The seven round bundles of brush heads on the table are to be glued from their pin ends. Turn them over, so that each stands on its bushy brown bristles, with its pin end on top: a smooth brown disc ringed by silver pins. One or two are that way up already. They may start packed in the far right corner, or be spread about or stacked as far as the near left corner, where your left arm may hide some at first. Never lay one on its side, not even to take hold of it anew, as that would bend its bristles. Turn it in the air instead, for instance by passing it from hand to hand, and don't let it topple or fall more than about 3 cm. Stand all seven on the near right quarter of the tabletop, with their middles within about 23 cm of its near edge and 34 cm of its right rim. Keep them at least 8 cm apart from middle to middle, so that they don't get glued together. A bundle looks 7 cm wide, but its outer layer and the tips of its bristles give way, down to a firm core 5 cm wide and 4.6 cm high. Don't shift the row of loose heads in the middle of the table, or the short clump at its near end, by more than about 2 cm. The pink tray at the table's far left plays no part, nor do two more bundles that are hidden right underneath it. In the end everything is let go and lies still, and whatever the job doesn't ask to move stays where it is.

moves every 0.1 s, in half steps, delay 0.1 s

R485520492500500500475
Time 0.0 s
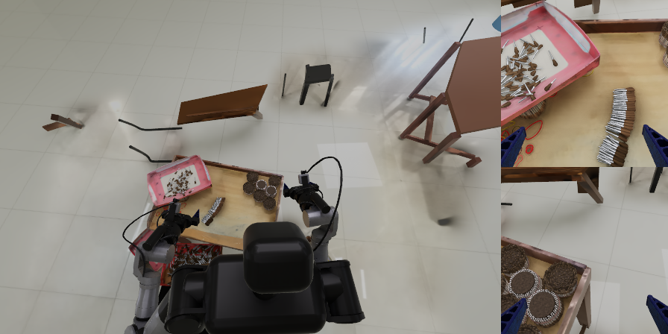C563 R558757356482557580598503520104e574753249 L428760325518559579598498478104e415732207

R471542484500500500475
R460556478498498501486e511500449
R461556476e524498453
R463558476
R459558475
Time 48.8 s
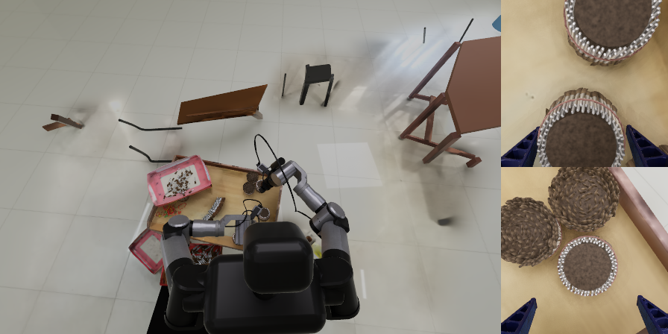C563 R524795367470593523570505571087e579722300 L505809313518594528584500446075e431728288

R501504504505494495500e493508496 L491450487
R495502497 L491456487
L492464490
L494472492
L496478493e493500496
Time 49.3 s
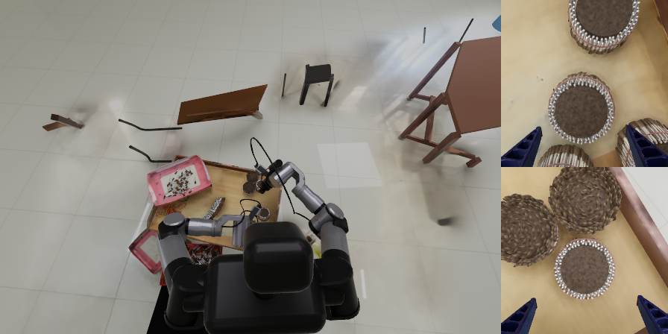C563 R524796368472593525567500574087e578723300 L504799310518594528584500446075e428725289

L495482495e493502494
L495486495
L495488497
L495490497
L497490497
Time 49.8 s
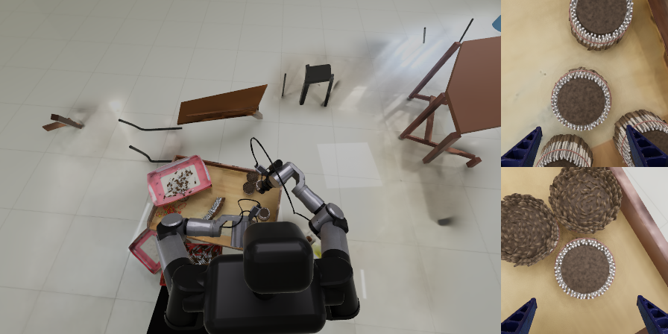C563 R524796368472593525567500574087e578723300 L503795308518594528584500445075e427724289

L497490497
L497490497
L496492499
L496496499
hold
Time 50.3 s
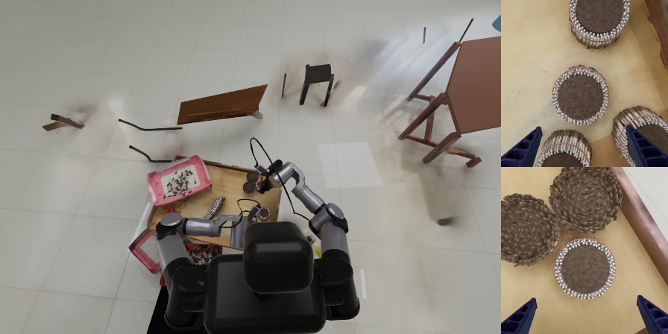C563 R524796367472593525567500574087e578723300 L503793308519594528584500445075e427723290

hold
hold
R495522505 L483474504
R487542511 L467448506
R492536508 L477456511
R494532509 L473466516500500492512
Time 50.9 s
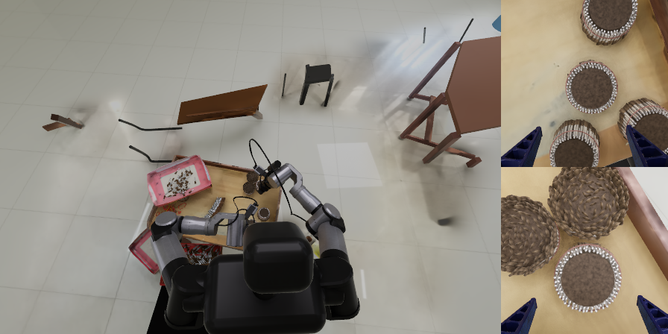C563 R522801368472593525567501574087e575724300 L499787308518594528584500446075e422719289

R491538512 L459462525498500485512
R492534508 L461468525499498487507
R498528510 L465470522495496478500
R495528511 L463470524492494467500
R494518507500502500460 L452468535493490463500
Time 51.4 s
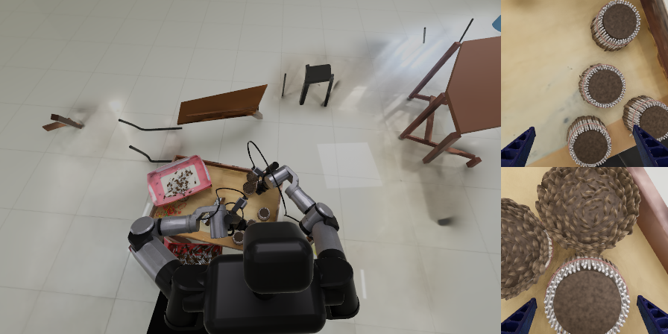C563 R519810371472593525567500574087e568724300 L489778314536590525583482447087e406708280

R501506502500502500460 L455470532491492463500
R501500502500500500464 L457474532490492465500
R501500502500500500483 L459476531490492465500e467478442
R501500502500500500490 L464482526491490463500e478498449
R501502502500500500490 L467484525491490463500
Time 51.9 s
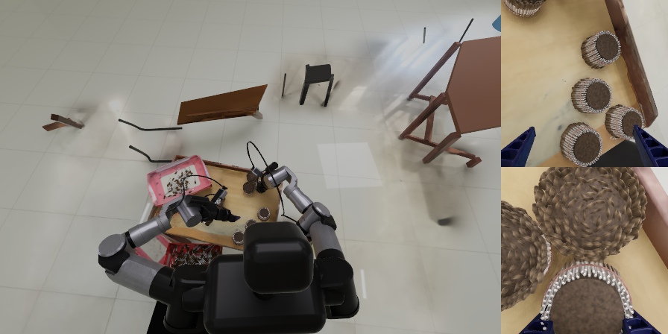C563 R519810371472593525568501574049e566724301 L482771320561576519574452453087e393700265

R501474502500500500490 L472488520490490465500
R500448500 L476490521491490463500
R492432492 L482494512490492465500
R483432479 L482496512491492469500
R483446479 L487498509493494478500
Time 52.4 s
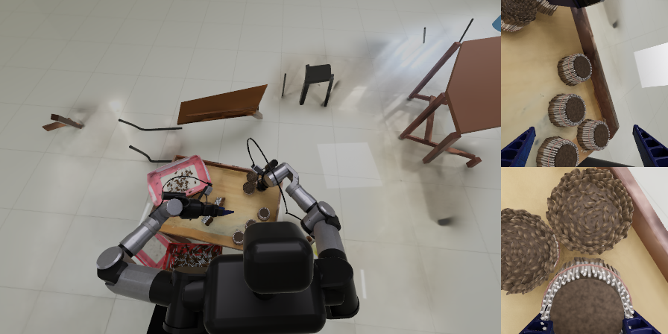C563 R519801369473593525568501573049e570723301 L477767323582554518556427461087e392707257

R477462469502500500490 L490498508492494473500
R470470455 L492494506492494465500
R461478443e514508493 L488498507489492462500
R463484443500500500490 L489496510489492462500
R464494439 L490498508491494463500
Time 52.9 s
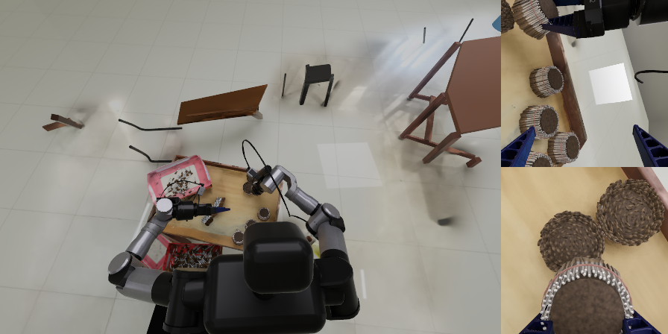C563 R511792358473593525570501572049e575725299 L475765325595526519531410470087e398720255

R461498441 L490498506491494463500
R458504438 L492498508489492462500
R459506440500500500490 L491496510489492462500
R461516441 L492496508493494471500
R463524443 L492498508497496481500
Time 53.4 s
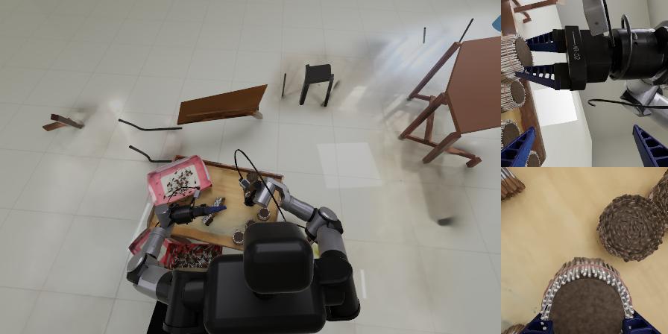C563 R501793343473593526570501571049e573730295 L473764326597497523502402479087e406731257

R472540449500500500490 L495498505498498491500
R475550459 L499500504
R486560474
R493564488
R501552496
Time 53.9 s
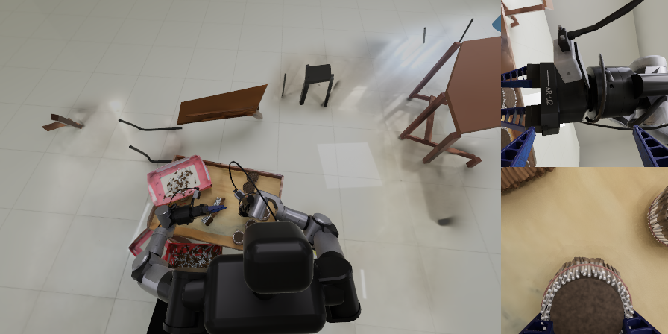C563 R496804335473593526570501571049e571735291 L472763326597493524498402479087e409733258

R500536498
R500516500500502500528
R500506498500502500528
R498500500500500500519e503490511
R498498500e503488513
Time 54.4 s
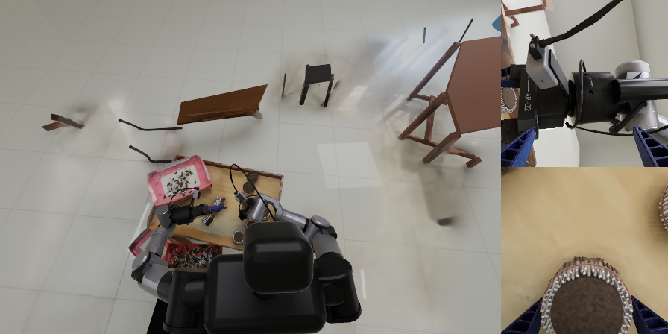C563 R496810334473593526571501570074e570737289 L472763327597493524498402480087e409733258

R511470497
R518444486
R511452490
R509458513502502500500
R518452534502506500500
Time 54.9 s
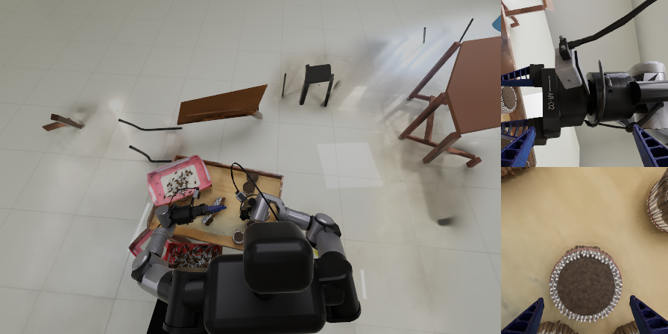C563 R499802333473593526571501570075e574734291 L472763327597493524498402480087e409733258

R515462553505512503513
R510482558507516504513
R508496551507518504507
R503500546509516504500
R501502537509516504500
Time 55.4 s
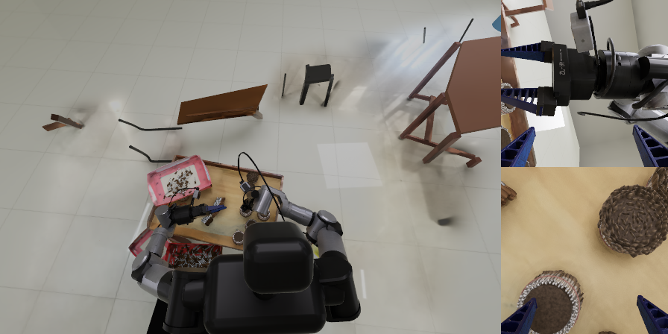C563 R502796345475590535579499561087e574732293 L472763327597493524498402480087e409733258

R501504529507518504500
R500504525507518504500
R501504521507516504500
R500504516507516506500
R498504514507516506500
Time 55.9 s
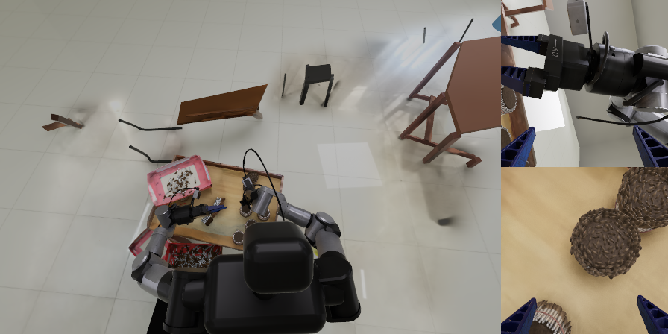C563 R503797353478586546589498546087e573734292 L472763327597493524498402480087e409733258

R499504512507516504500
R498502510507516504500
R498502508505516503500
R498504508505516503500
R500504508507518504500
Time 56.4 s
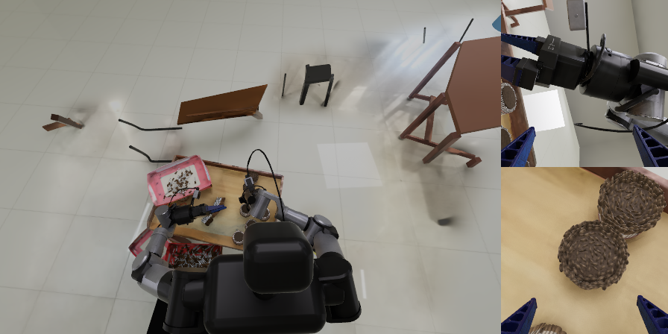C563 R503797356482582554594499533087e571736290 L472763327597493524498402480087e409733258

R500504506507516504500e496498501
R499504506505512503500e500492508
R499500510506506501500
R500500506
hold
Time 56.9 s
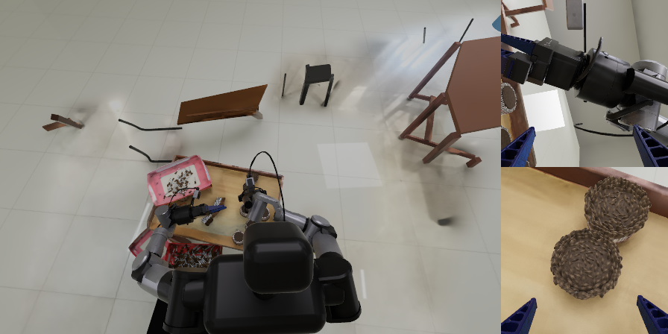C563 R503798358486579560598500522087e569736289 L472763327597493524498402480087e409733258

hold
hold
hold
hold
hold
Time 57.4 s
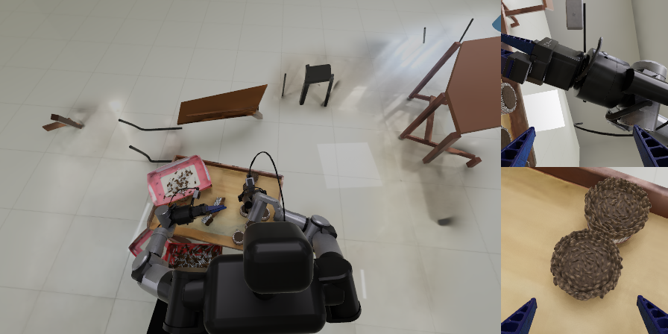C563 R503798358486579560598500522087e568736290 L472763327597493524498402480087e409733258

R496518517
R494536533498502500500
R493546535
R493544535
R497538528
R498530522
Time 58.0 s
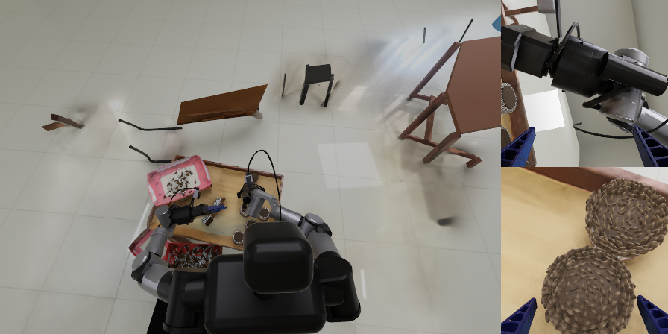C563 R501808366487579560598500521087e563735291 L472763327597493524498402480087e409733258

R497516512500500498460e490484516
R497504503500500500460e498484516
R501498504502498499464
R502500500500500500484
R498500500500500500490
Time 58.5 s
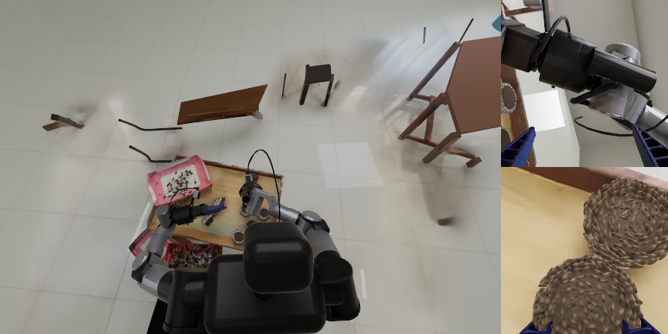C563 R501810368487579560598500521049e561732293 L472763327597493524498402480087e409733258

R498500500500500500490
R498476500497502503490e514484516
R500454500496506509490e526478521
R500444502493510519490 L516498504
R496454493487516528490 L531498508
R501458490484520529490 L538498505
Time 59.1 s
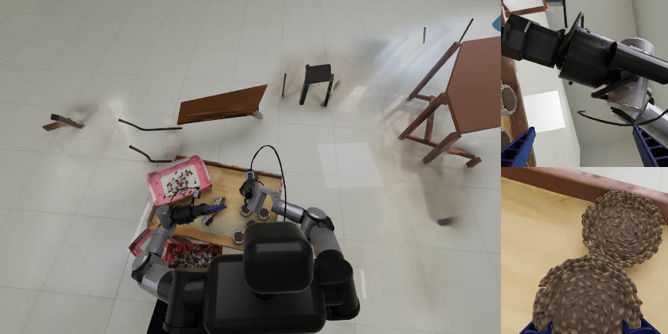C563 R501801367482581556598514513048e567730296 L475763328597493525498402480087e409734258

R500458485484520529490 L536498503
R501460482484518531490 L532498504
R501462480484518531490 L528498503
R505462479484520531490 L524498504
R502462476486520531490 L522498503
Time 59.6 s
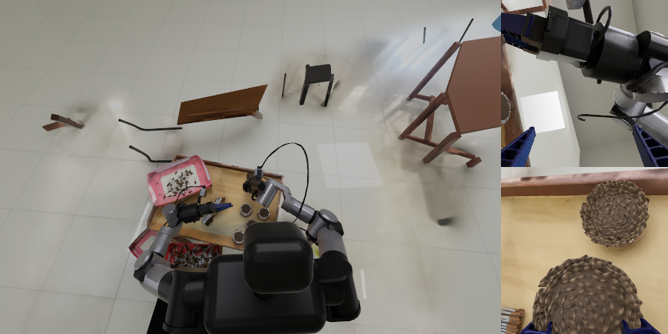C563 R501792363470582548592538494048e576731294 L481763329597493525498402480087e410735258

R504464474486520530490 L520500501
R503466472484518529490 L520500501
R503466474484518531490 L516500502
R504466474484520531490 L514498502
R503466472484520531490 L514500502
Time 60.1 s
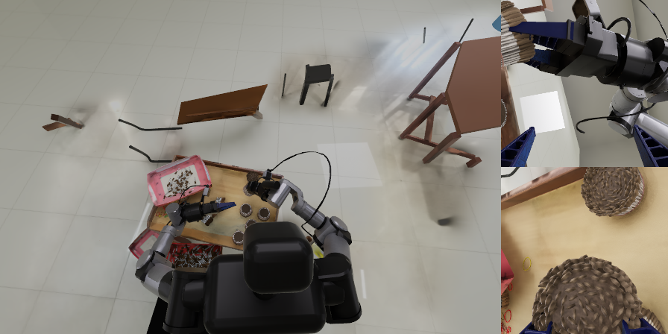C563 R502784356456579543576558472048e585734288 L485762330597493524498402480087e411735259

R503466472484518531490 L515500500
R503468472484518529490 L512500501
R505468472486520530490e516526453 L510498501
R504466470486520531490e513528448 L510500501
R502466469484520531490 L511500499
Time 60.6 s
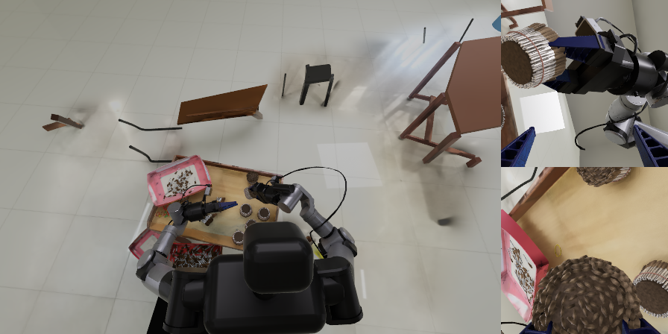C563 R502776348443571541552570451048e591739278 L487762330597493524498402480087e412736259

R503466472484520531490 L510500501
R501468471484518531490 L510500501
R503472474484518531490 L512500501
R502472478486520530490 L510500501
R503484486491512518490 L508500500
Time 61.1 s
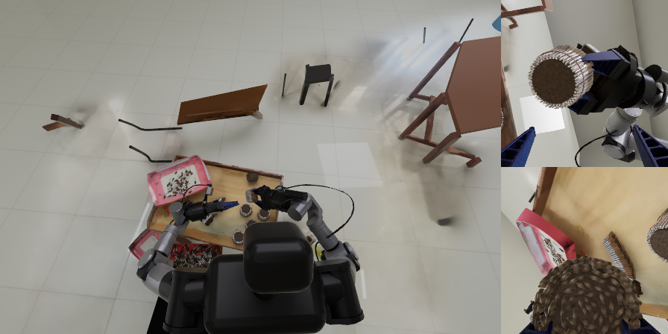C563 R503768340431559543519571433048e593745264 L489762331597493524498402480087e412736259

R501486488491510518490 L506500500
R503484488490514522490 L504500499
R501486488491512518490 L503500497
R501488490493508513490 L502502499
R500486492495506511490e487510476
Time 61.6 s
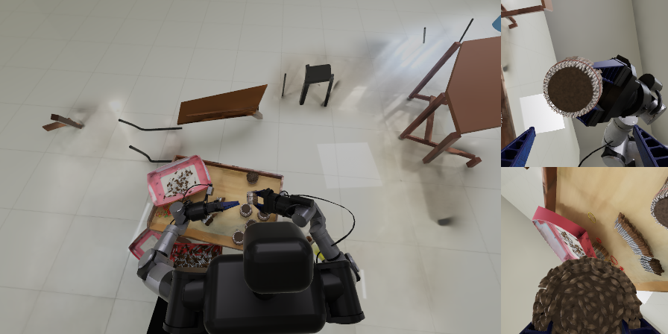C563 R504765338427552545504568427048e593747256 L489762331597493524498402480087e413736259

R501490494496506509490e487510476
R501492494496506509490
R502490492496506509490
R500490492496506509490
R499492496499504506490
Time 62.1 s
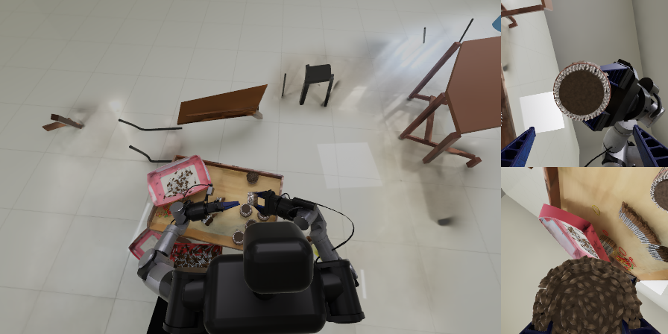C563 R504763336426548546495565424048e591749251 L489762331597493524498402480087e413736259

R499494498
R500496500
hold
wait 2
L526496504
L553494511
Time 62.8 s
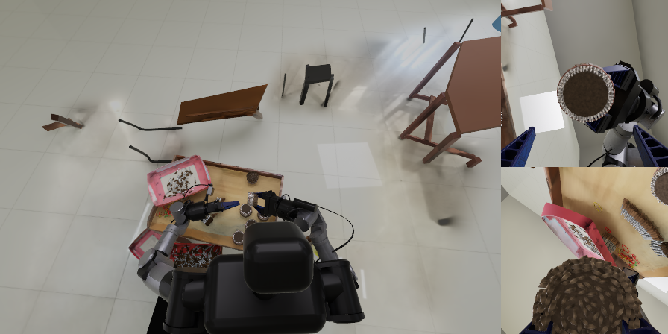C563 R504762335425547547493564424048e591749249 L491762331597494525499402480087e414737260

L567488513
L563490514
L557492512502500499487
L553494511502500499487
L531496508500500500460
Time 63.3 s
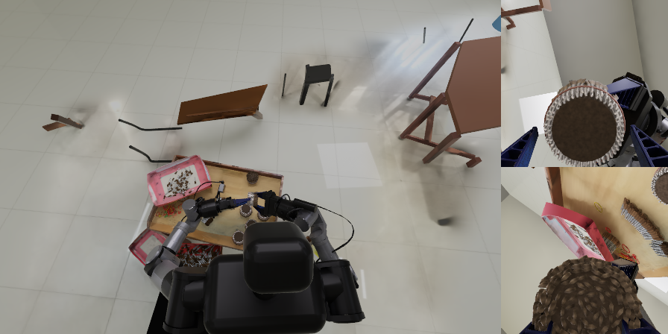C563 R504762335425547547493564424048e591749249 L506761334597493524498402479075e418739263

L510498502500500500463
L498500501500500500476
L498500500500500500490
L498500500500500500490
L498500500500500500490
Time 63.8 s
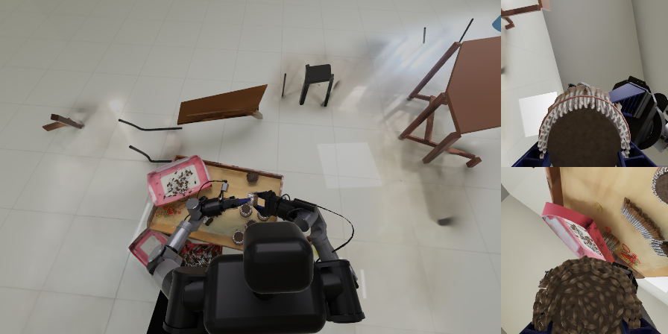C563 R504762335425547547493564424048e591749249 L508760335597493524498402479048e420740264

R500500500498500500540
R500500500498500500540
R502500500500500500530
R502500500500500500510
R519488488 L477502502497500503490
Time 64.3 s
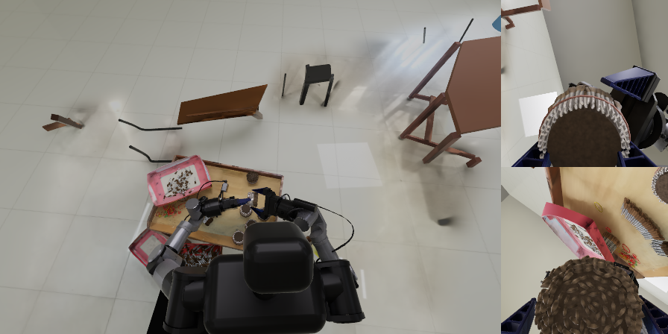C563 R504762335425547547492564424087e591749249 L508761335597493524498402479048e419739263

R539476477 L452506502497500505490
R549488488500500498500 L449516499491498518490
R548504504503498497500 L458526494486498531490
R530526526507494489500 L469526486487502536490
R514542543511492482500 L473526483487504536490
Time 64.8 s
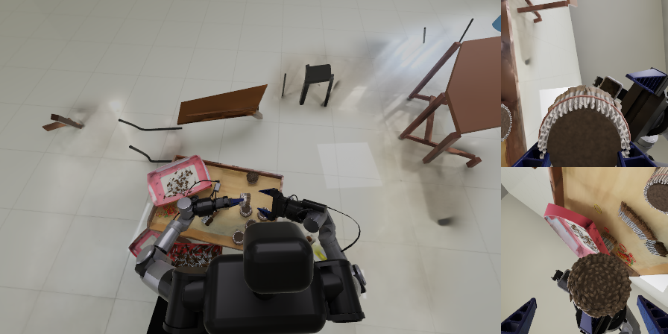C563 R513760334426548546495566425088e597746248 L497765334596511525514402487048e410732262

R499544545514488477500 L475526483489506536490
R497544545515486473500 L475526483489506536490e470452513
R494542542515484473488 L475530483491506537490e476454514
R494544542515484473488 L477528486493508535490
R494544542515484473492 L477530486497508536490
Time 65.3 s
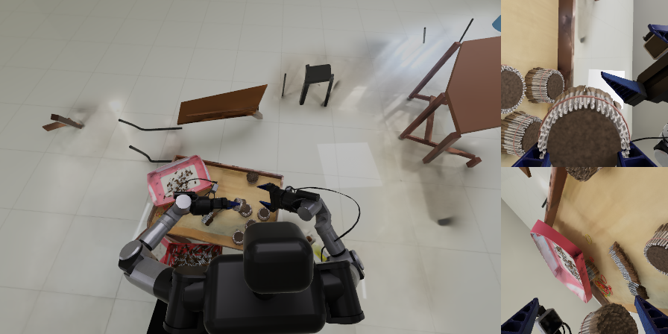C563 R513771345432557545519574435080e596744260 L489773330588544518546411496048e401719265

R493544544515484473500 L477530486498508539490
R493544544515484473500e472494546 L478532482501508537490
R491542543515486473500e468496544 L479530486503510536490
R490542541515486473500 L479534484505510536490
R490542541517484473500 L481532487507508537490
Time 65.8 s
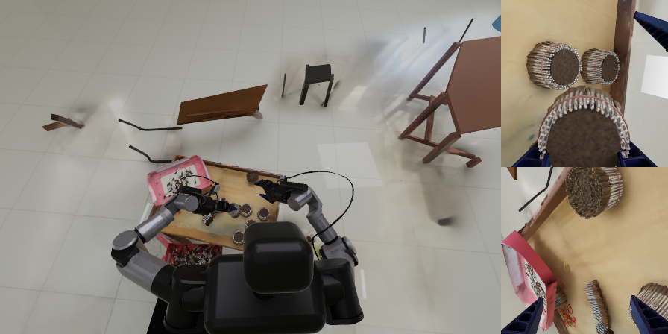C563 R511783357442567546548574453076e591742273 L482783326566574512575435492048e398707272

R490540539517484473500 L483534485509508537490
R493536535515484473500 L486534488511508536490
R493530529515484473500 L488534489514508534490e512506518
R493526527515486473500 L493534488514508534490e516518517
R493524521517486473500 L495534488514506533490
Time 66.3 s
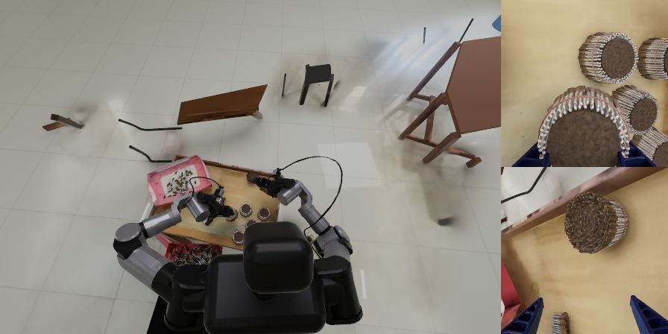C563 R510791366451573549569566470076e585739282 L477792324541590517591462483048e400705276

R495520519517484473500 L496534491516504533490
R496518516515484473500 L498536491516504533490
R496514516517484473500 L502536492517504531490
R496514509515484473500 L503546495513502524490
R496512509515484473500 L505556495508502517490
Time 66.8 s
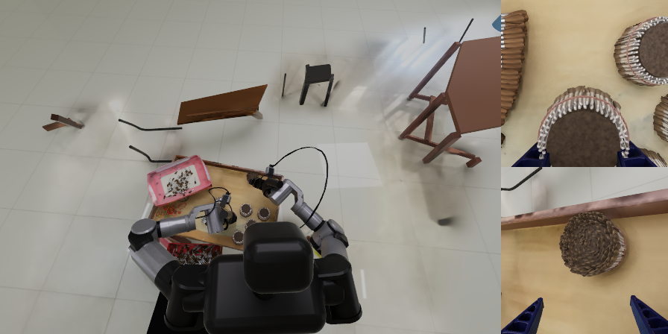C563 R509795370463575555586550491076e581737286 L474801323514594531597493478048e408713281

R496508509517484473500 L499550496504500509490
R499510506517484473500 L499536496e513530491
R499510504515484473500 L502518500
R497508503515484473500 L504506501
R497506505515484473500 L503498503500500500528
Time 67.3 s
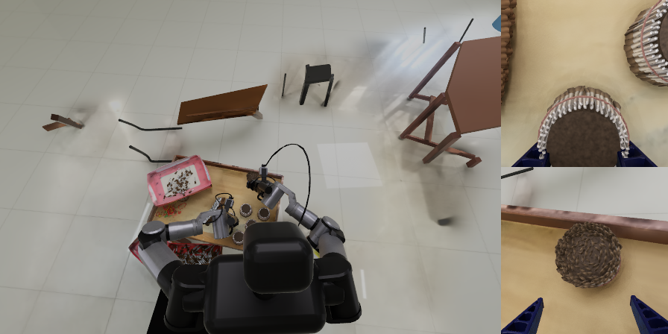C563 R509797373472574562596528510076e577736289 L474810322508594533597500477048e412720281

R497508503516484471500 L504498501500500500528
R499508504517486473500 L504498501500500500520
R497508503514486477500
R499508504508492484500 L500478494
R499506506504496491500 L497460487
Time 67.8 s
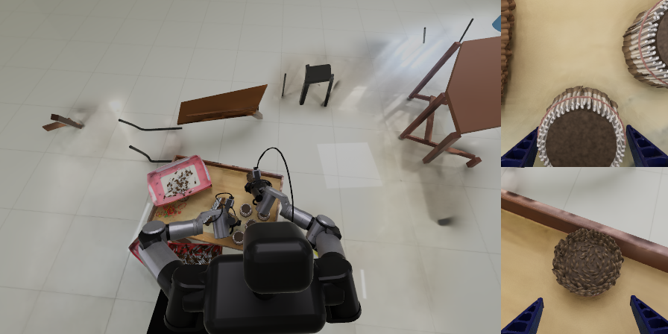C563 R509798374480570569597503524076e574736290 L475809322508594533597500477075e412720281

R500506502 L496450484
L498456485
L499462487
L498472491
L496478493
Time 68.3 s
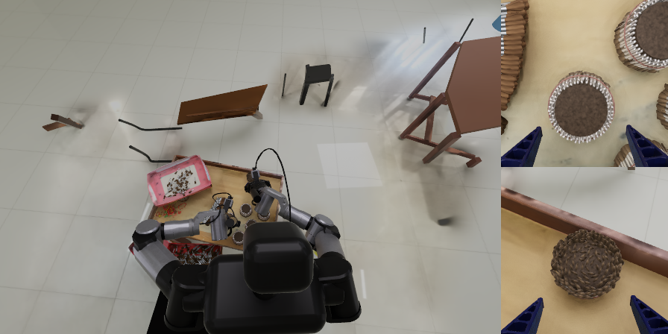C563 R509799375482570569597500525076e573735290 L474799319508594533597500477075e409715281

L496482493
L498484493e494500492
L499486496e496502493
Re506492508 L500490494
Re506490510 L500490494
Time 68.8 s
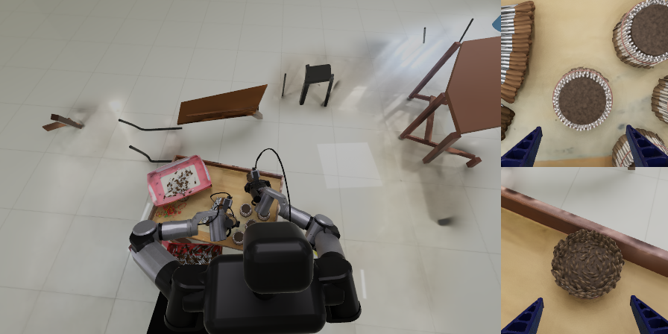C563 R508799374481570569597501525076e573735290 L474795317508594533597500477075e408714280

R504498501 L497490495
L497490497
L497492497
L499496498
hold
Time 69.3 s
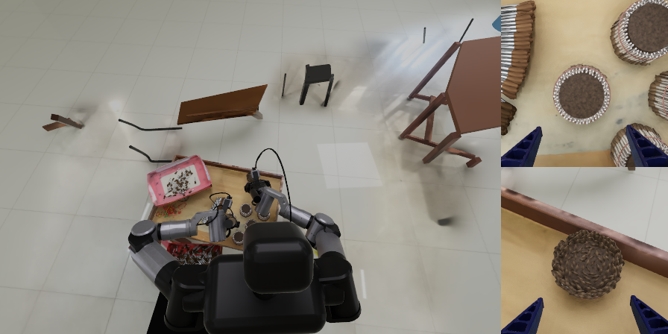C563 R509799375482570569597500525076e573734291 L474793316508594533597500477075e407713280

hold
hold
hold
R496518517 L500480498
R492536533502498499500 L501460496
R490544539 L510448509500500494500
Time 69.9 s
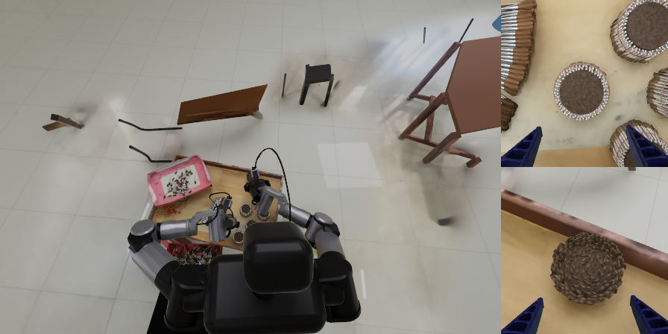C563 R507802378481569570597500526076e570734292 L474789316508594533597500478075e406711280

R492544539 L518446517497500489500
R494534533 L516460518494500482500
R497528526 L511474515489500477500
R500516515500502500462 L501484511487498478500
R501506504500502500462 L503484513489496477500e478490474
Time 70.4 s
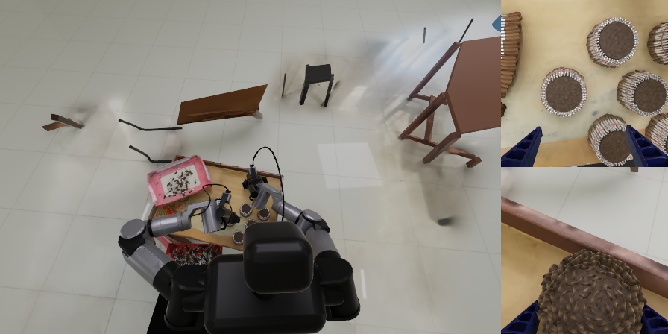C563 R506810385481569570597500526069e560732294 L477781318522594526596484477075e403705279

R500500502500500500476e501490511 L506486510487496476512e480496474
R498500501500500500490e503488511 L503486511487496476512
R501500502500498498490 L505484514490496475507
R500500502500498500490 L503486513490494475500
R500476500497502505490 L503486511489494477500
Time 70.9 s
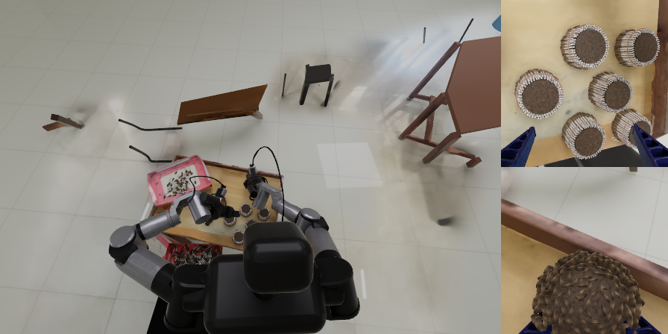C563 R506810385481569570597499526049e560730295 L480776320542589516590460482087e398703274

R500450498496506509490 L503486513491494477500
R498436493491512518490 L505486514492494475500
R492442483485516527490 L503486513492494475500
R496450476484518529490 L503486513494492474500
R495454472484520531490 L503486513494492474500
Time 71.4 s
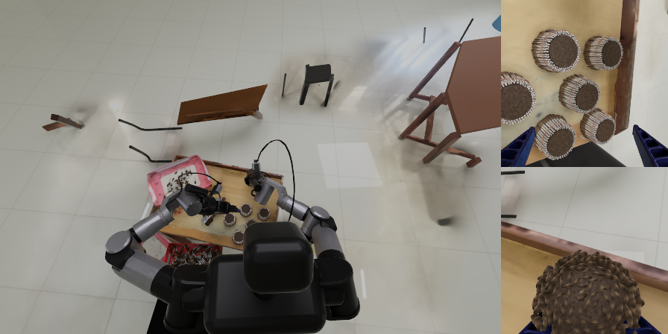C563 R506797383477572565597519513049e570729296 L483771322563576511577437490087e396704269

R495458464482518530490 L503488511494492474500
R497458464482518530490 L507486514496492474500
R496462460484518531490 L507486512498492475500
R494464457484518531490 L507486512501494473500
R495466455482518529490 L505488512501494473500
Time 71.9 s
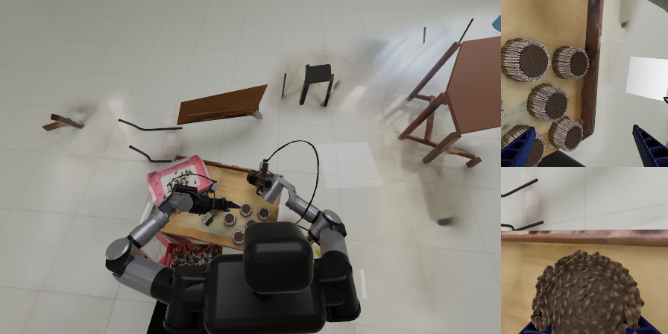C563 R506787374468574559589546491049e579731293 L485767325579559513560420495087e396710264

R495466455482518529490 L503488511501492473500
R493468453482518530490 L506488510503492474500
R494470451482518530490 L506490508503494474500e518550471
R494470451482518530490 L504490507505494472500e521552474
R494470451482518530490 L502488509507494473500
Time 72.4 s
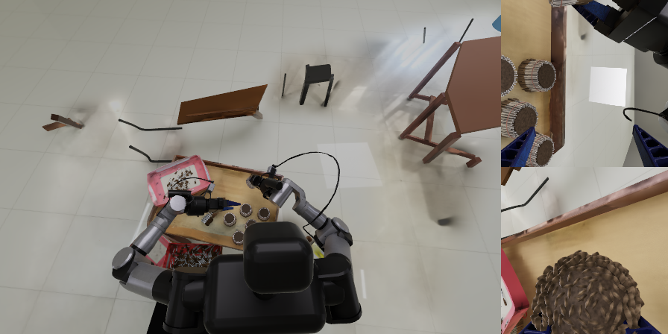C563 R506779364459573555572563470049e586735287 L487763327590540518542409495087e398720259

R494470451482518530490 L502492509506496475500
R492470449482518530490 L504490509506496475500
R492470449482518530490 L502492509509496473500
R492468449482516530490 L502492507509496473500
R490468450482516530490 L502494507508496475500
